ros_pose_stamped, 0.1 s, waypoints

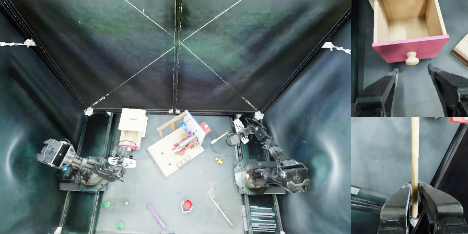R 257 -341 116, 29 47 -83, 71 48 52, 8. L 117 276 84, 76 -6 -65, -10 -99 -2, 44. Camera -209 9 1248, 44 -1 -90, 2 -100 2
right_pose: {position: {x: 0.2570, y: -0.3406, z: 0.1158}, orientation: {x: 0.424, y: 0.859, z: 0.288, w: 0.026}}
right_gripper: {position: 0.0078}
left_pose: {position: {x: 0.1168, y: 0.2757, z: 0.0841}, orientation: {x: 0.906, y: -0.049, z: 0.419, w: 0.009}}
left_gripper: {position: 0.0435}

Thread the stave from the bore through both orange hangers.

right_pose: {position: {x: 0.2278, y: -0.3187, z: 0.1292}, orientation: {x: 0.426, y: 0.862, z: 0.274, w: 0.014}}
right_gripper: {position: 0.0000}
left_pose: {position: {x: 0.0973, y: 0.2515, z: 0.1033}, orientation: {x: 0.908, y: -0.081, z: 0.410, w: 0.034}}
left_gripper: {position: 0.0444}
